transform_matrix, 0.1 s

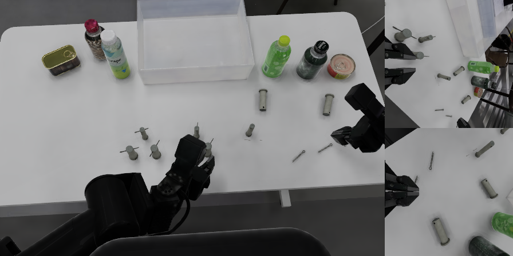R 439 -382 62, 25 33 -91, 76 -65 -2, 2. L 358 -21 107, 63 -44 -64, -51 -85 8, 16. Camera 143 11 846, 38 0 -93, 1 -100 0
right matrix: 0.597 0.763 0.248 0.439 0.690 -0.646 0.327 -0.382 0.410 -0.025 -0.912 0.062; gripper: 0.002
left matrix: 0.581 -0.512 0.633 0.358 -0.274 -0.855 -0.441 -0.021 0.767 0.083 -0.637 0.107; gripper: 0.016

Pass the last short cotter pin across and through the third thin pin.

right matrix: 0.719 0.607 0.340 0.439 0.507 -0.792 0.342 -0.356 0.476 -0.073 -0.876 0.073; gripper: 0.000
left matrix: 0.594 -0.531 0.604 0.366 -0.254 -0.836 -0.486 -0.034 0.763 0.136 -0.632 0.110; gripper: 0.017
